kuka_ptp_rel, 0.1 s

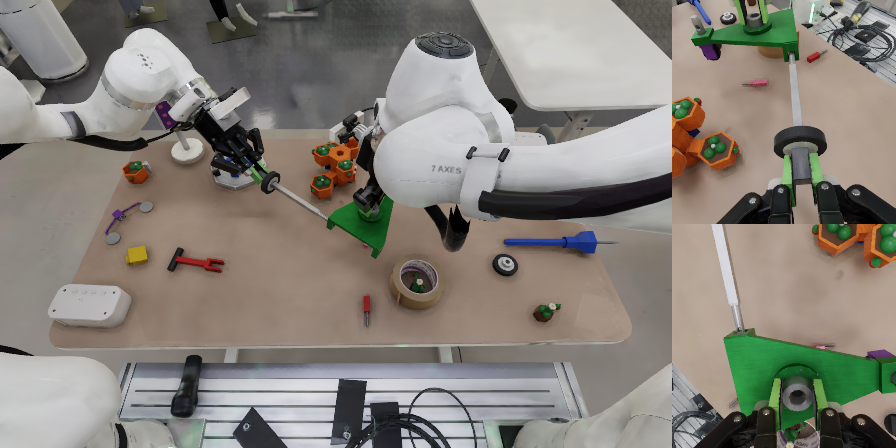R joints 42 -8 -4 -128 6 129 -13, 413 -58 162, 6 18 -98, 76 -65 -7, 30. L joints -134 -36 117 -100 -18 97 109, 506 174 151, -49 -64 -59, -83 55 10, 17. Camera -10 -1 721, 56 2 -83, 0 -100 -2

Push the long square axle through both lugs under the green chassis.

R: GRIP(0.0)
L: PTP_REL {A1 0.03, A2 0.11, A3 -0.25, A4 -0.33, A5 -0.11, A6 0.33, A7 -0.09}
L: GRIP(0.2)
